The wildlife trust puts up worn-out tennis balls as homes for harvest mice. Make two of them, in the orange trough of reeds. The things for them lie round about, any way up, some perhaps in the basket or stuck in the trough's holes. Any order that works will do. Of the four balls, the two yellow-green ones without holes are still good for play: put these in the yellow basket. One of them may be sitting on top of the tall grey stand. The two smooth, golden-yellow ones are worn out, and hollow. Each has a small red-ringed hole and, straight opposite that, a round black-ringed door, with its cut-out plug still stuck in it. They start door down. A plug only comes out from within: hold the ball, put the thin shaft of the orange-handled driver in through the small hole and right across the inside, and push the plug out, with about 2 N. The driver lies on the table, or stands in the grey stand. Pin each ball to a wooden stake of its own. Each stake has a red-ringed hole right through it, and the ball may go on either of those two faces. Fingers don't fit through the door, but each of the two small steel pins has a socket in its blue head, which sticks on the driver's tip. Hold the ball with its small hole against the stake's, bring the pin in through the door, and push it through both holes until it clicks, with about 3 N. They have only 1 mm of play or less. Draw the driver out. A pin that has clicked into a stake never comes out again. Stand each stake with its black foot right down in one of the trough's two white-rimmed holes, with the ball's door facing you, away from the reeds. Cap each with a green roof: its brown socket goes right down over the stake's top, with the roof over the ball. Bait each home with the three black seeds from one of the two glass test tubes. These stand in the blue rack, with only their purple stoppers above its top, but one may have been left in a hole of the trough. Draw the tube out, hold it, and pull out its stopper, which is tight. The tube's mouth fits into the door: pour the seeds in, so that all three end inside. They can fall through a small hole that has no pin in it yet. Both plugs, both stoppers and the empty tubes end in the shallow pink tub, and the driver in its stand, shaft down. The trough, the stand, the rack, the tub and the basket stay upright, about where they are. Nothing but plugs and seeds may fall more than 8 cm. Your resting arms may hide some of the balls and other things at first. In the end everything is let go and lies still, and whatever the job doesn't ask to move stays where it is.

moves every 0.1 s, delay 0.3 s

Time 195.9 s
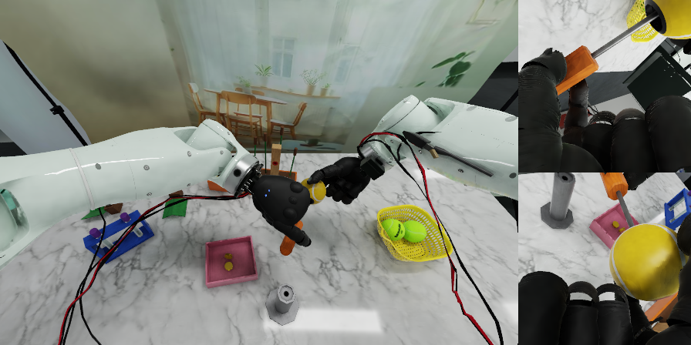C547 R533602322405507469495400495060e594541263 L520604301529595491586470458018e427545272

L502499505
L503499505
L503500505
L503500505
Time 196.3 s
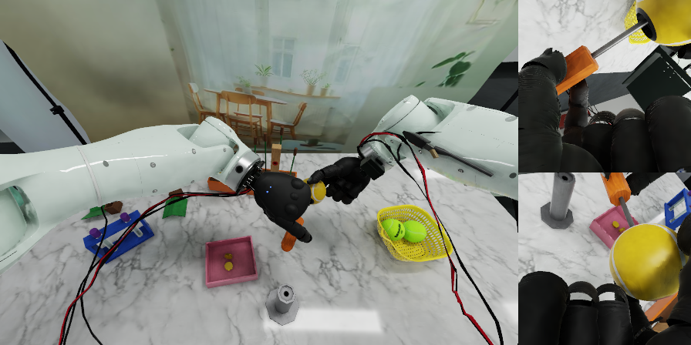C547 R533602322405507469495400495060e594541263 L521604303529595491586470458018e429545273

L502500506
L503499507
L503499507
L503499507
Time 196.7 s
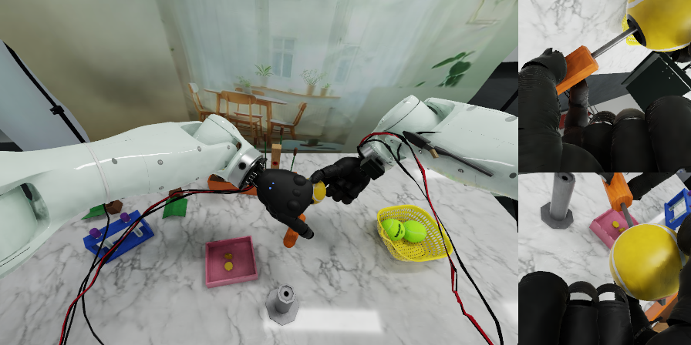C547 R533602322405507469495400495060e594541263 L522603305529595491586470458018e432545273

L503499505
L503499504
L501499502
Le503495502
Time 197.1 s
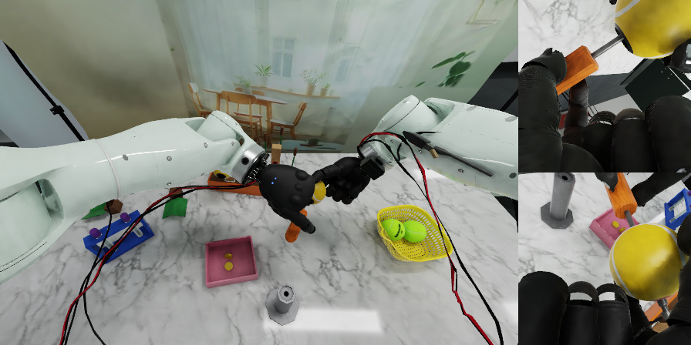C547 R533602322405507469495400495060e594541263 L523603307529595491586470458018e436544274

Le502495502
hold
hold
hold
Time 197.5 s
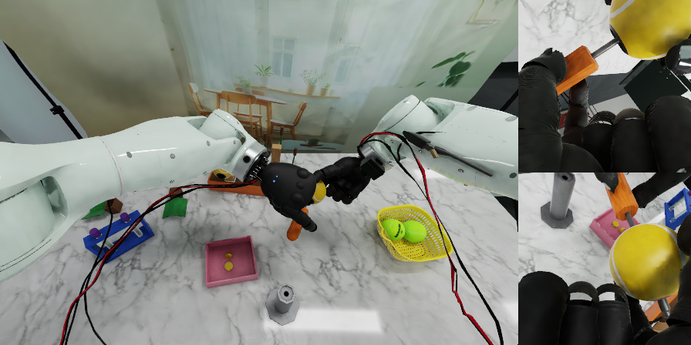C547 R533602322405507469495400494060e594541263 L524603308529595491586470458018e437543274

R503501503500501499530
R506502505500502499530
R511501507500502499521
R513501506
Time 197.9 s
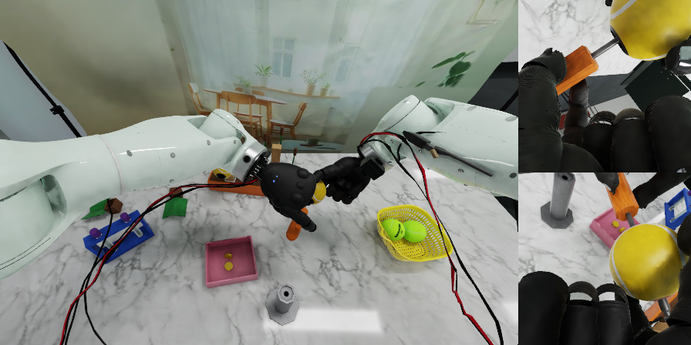C547 R533602322405507469495400495061e594541263 L524603308529595491586470458018e437543274

R513500505
R510500504
R506501503
R506500501
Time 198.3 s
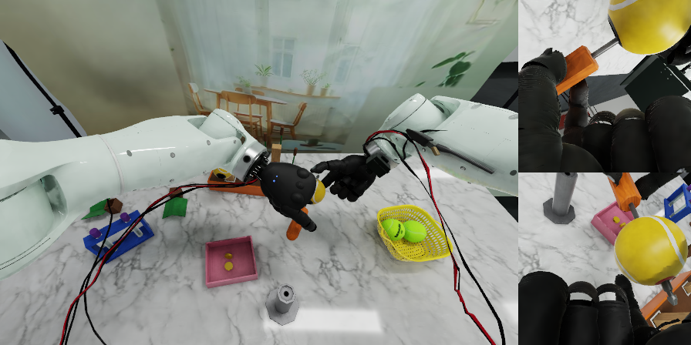C547 R537602324405507470494400495083e594540263 L524603308529595491586470458018e437543274

R507499501
R508499501500499500500
R509499501
R506500501500499501500
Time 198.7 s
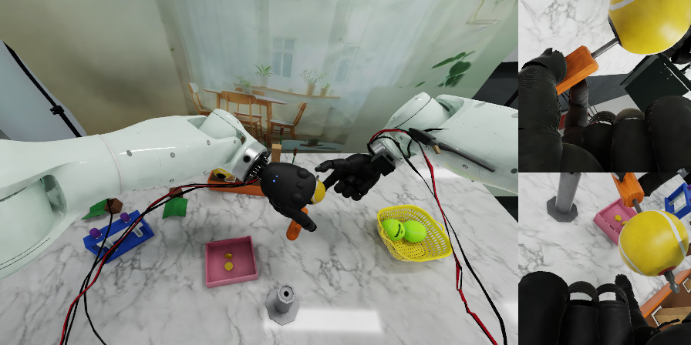C547 R540602325405507470494400495083e593540263 L524603308529595491586470458018e437543275

R503500501
hold
hold
hold
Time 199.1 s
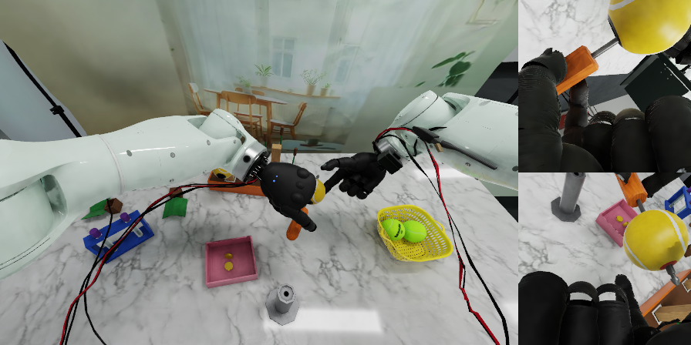C547 R542601325405506469495400495083e593540264 L524603308529595491586470458018e437543275

hold
R505499507503499498500 L498502501500499501490
R510497514507498498500 L497504503500498502490
R502493519513496497500 L495504503500497503490
R493493519516495496500 L495504502501497503490
R485491517518494497494 L495503502501497502490
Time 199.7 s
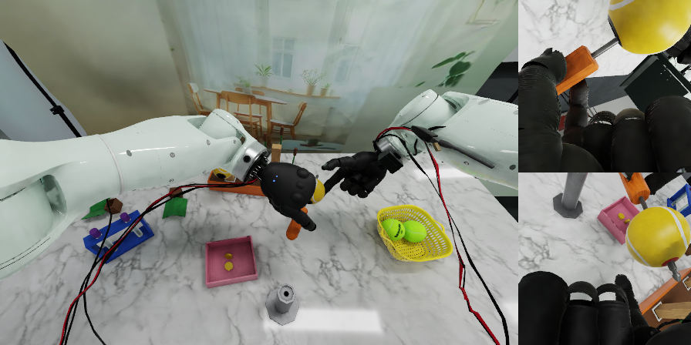C547 R544601327406508468494401492083e592539264 L524603309528596492586471459018e437543274

R486492516518494496494 L495503502500497502490
R486491515517493496485 L495503502500497503490
R485491515517493497488 L496504501501498503490
R485492515518494496484 L496503501501498502490
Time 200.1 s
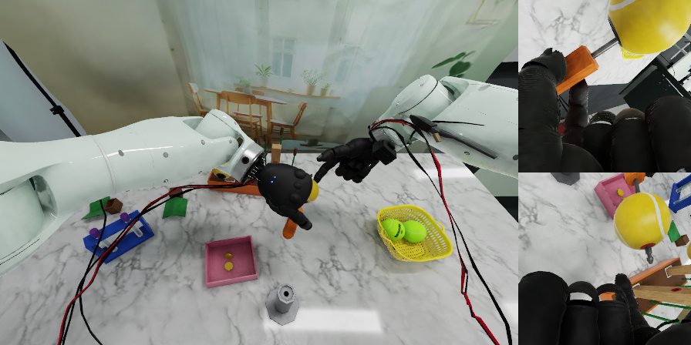C547 R541600334409522465489406468081e592537265 L522605310525597494589475463018e434543274

R485492514518494496488 L495503502500497502490
R484492514518493497483 L495504502500497503490
R484492514517493496488 L495504502500497503490
R485493514517493496484 L495504501500497503490
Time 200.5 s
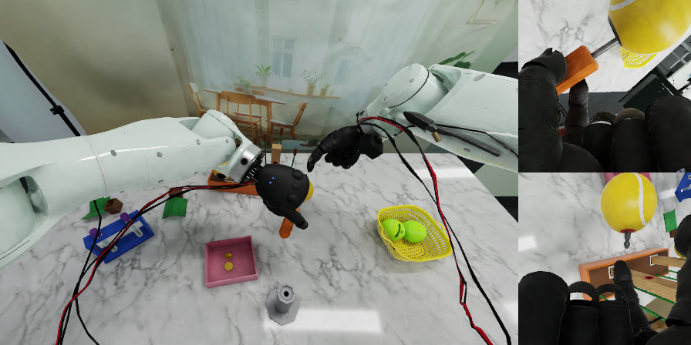C547 R536597341414537464488418444057e593535265 L520607312521598497592479466018e432542274

R484492514518493496488 L495504502500497503490e496494501
R484493513517494496484 L496504501500498502490e497493501
R483493513517494496488 L494505503502498503490
R484495514517493496487e498505500 L495504503501497503490
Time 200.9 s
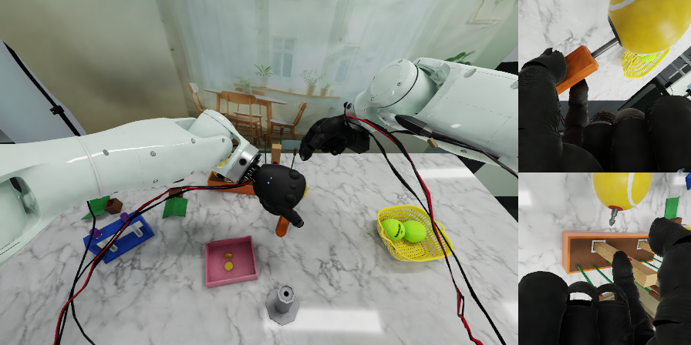C547 R530595347421551468490436424032e594534264 L518608313517599498594483471018e430542274

R483495513517493496492e497506501 L495503502500497503490
R482495513517494497494 L495503502500498503490
R483495513517493497500 L495503503500498503490
R483498513517493497500 L496503503501497503490
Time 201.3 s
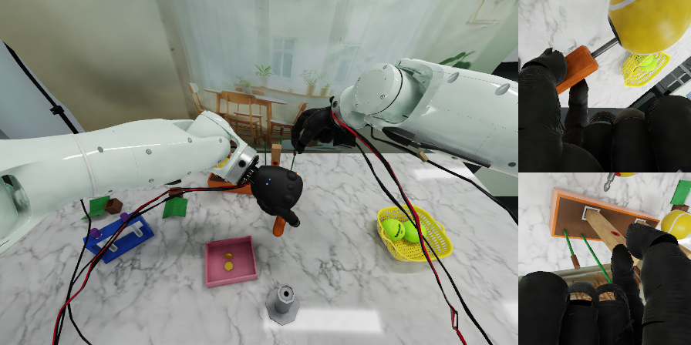C547 R524593354427564476494459409006e593535265 L516610314512599500596488475018e429541274

R484499513517494496500 L495503504501497503490
R483502512515494496500 L496503502500497503490e500493501
R483504513514494496500 L496504503500497503490e500492502
R490512508508497498500 L494505504501498504490
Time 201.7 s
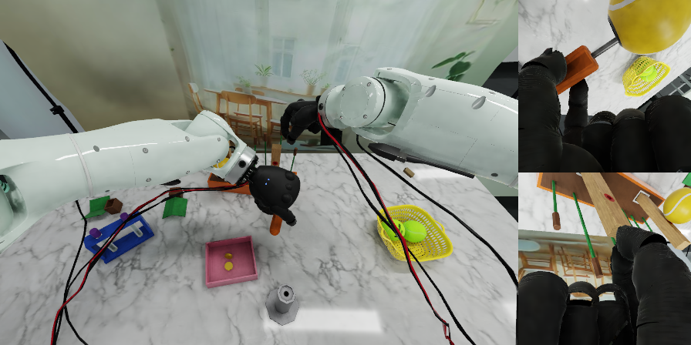C547 R517591360433573488501484401000e591536266 L514612316508600501597493478018e428540274

R496518502 L496504503500498503490
R500517501 L497503503500498503490
R500513500 L497503505500497503490
R501511500 L497503505500497502490
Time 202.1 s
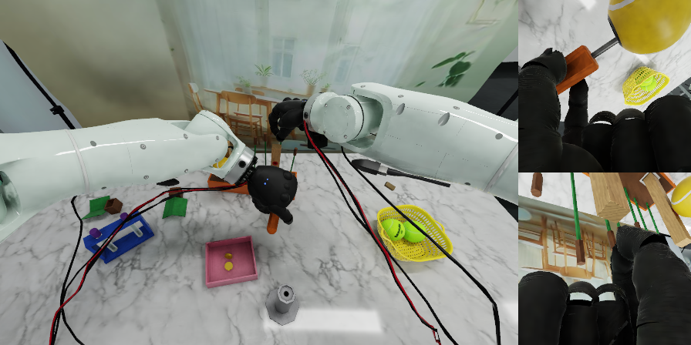C547 R512593364436577496507500400000e588538267 L512613317504600501598497483018e428539274

R501511500 L497502505500498502490
R500508499 L497503505500498503490e505493503
R499505498 L497503505500498503490e505492503
R499506496 L495504506501498503490
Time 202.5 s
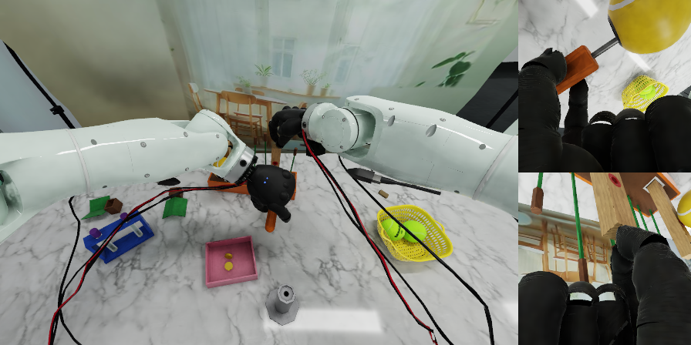C547 R512598364436577496507500400000e586541267 L511614319500600502599501486018e429538274

R500507495 L496503506501497503490
R501507495 L498502507
R501507496 L500501507
R501507497 L501501507
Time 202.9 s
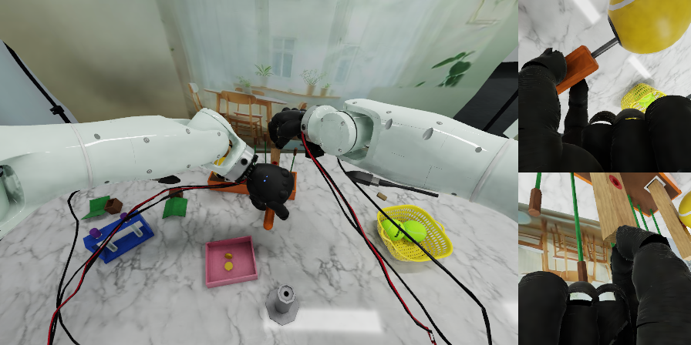C547 R512599365436577496507501400000e586541267 L509615322496600502599504490018e430537275

R501507497 L500501506e511495503
R501507497 L500501506e512495503
R501507497 L498501508
R501507497 L499501505
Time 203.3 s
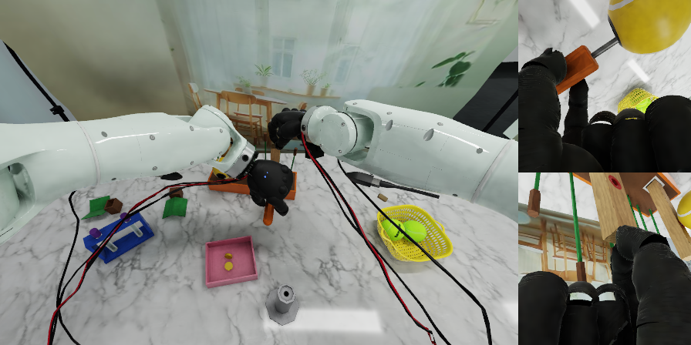C547 R511599364436576496507501400000e586541267 L510616324495600502599505491018e433537275

R501507497
R501507497
R501507497
R501507497
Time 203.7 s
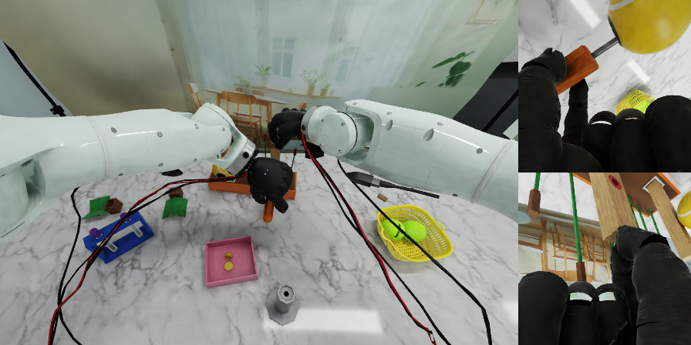C547 R511599364436576496507501400000e586541267 L510616326495600502599505491018e435536276

R501507497
R501507497
R501507497
R501507497 L500500502
R501507497 L500500505502501500490
R501507497 L500500505
R501507497
R501507497
R501507497
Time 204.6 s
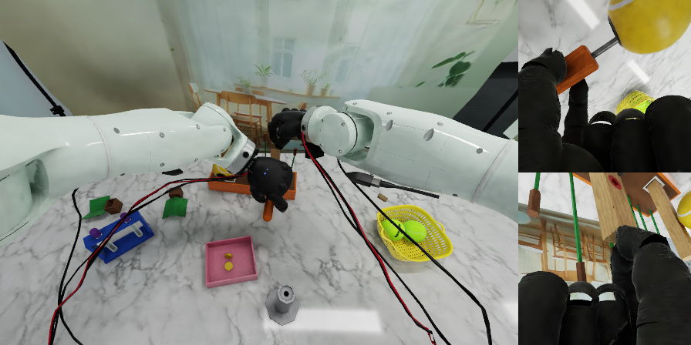C547 R511599364436576496507501400000e586541267 L509616327495600503599506490018e436536276

R501507497
R501507497
R501507497
R501507497
R501507497
R501507497 L499500501
R501507497 L498500503
R501507497 L498500504
R501507497 L499500504
